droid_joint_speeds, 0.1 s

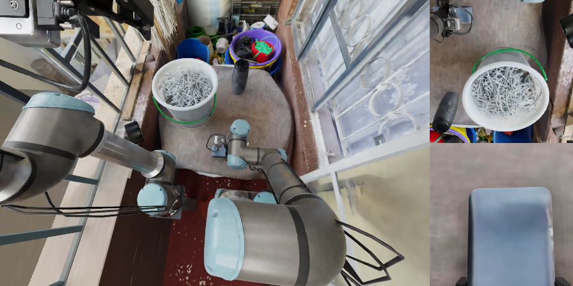R joints 88 -99 150 -141 -82 89, 288 -68 19, 1 14 -99, 100 0 1, 71. L joints 1 -106 32 -15 -62 -90, 258 142 714, 47 2 -88, -1 100 2, 88. Camera -21 -46 907, 38 5 -93, 7 -100 -3

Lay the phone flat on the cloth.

[0.00, 0.03, 0.01, -0.04, 0.00, 0.00, 0.65, 0.00, 0.00, 0.00, 0.00, 0.00, 0.00, 0.00]
